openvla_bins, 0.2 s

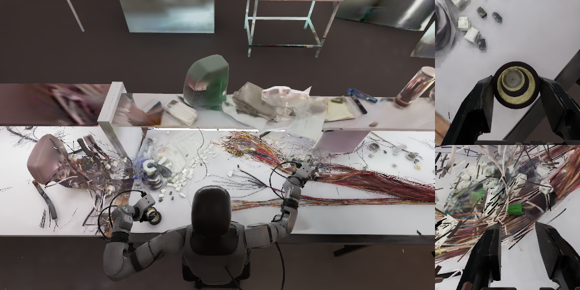R 428 156 1144, 59 -14 80, 70 59 -41, 36. L -292 297 1003, 38 23 90, 64 63 -43, 48. Camera 1085, 1 -56 -83

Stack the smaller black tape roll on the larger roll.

128 129 128 128 128 128 111 128 139 143 128 128 128 12
